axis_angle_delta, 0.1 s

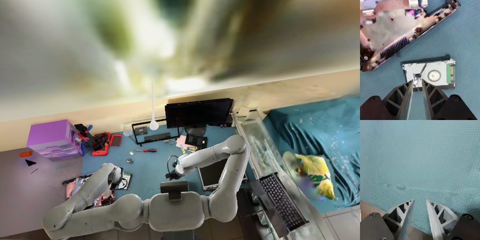R 224 25 73, -10 39 -92, 22 -89 -40, 17. L 230 359 74, 2 6 -100, 95 -32 0, 12. Camera -103 -9 1352, 52 -4 -85, -7 -100 0

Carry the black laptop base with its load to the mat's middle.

right position: 0.0 1.2 -0.1; rotation: 0.70 -0.65 0.28 0.2; gripper: 1.7
left position: -0.3 1.2 0.0; rotation: 0.24 -0.02 0.97 2.0; gripper: 1.3
